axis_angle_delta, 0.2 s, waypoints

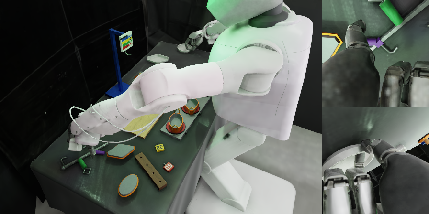R 461 -539 14, 21 45 -87, -86 51 6, 2, tips -37 -90 192, -37 -98 191, -24 -79 95, -4 -81 90, 15 -87 80. L 542 457 67, 13 30 -95, 89 -45 -2, 94, tips -59 47 196, -61 158 195, -25 78 98, -4 80 93, 15 85 83. Camera -16 879 870, 32 -66 -68, -90 -43 -2

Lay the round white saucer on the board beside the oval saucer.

right position: 0.0 0.0 1.3; rotation: -0.77 0.44 -0.47 0.1; gripper: 0.0; thumb: 0.0 0.0 0.0; index: 0.0 0.0 0.0
left position: 0.0 0.0 0.0; rotation: -0.75 0.03 -0.66 0.1
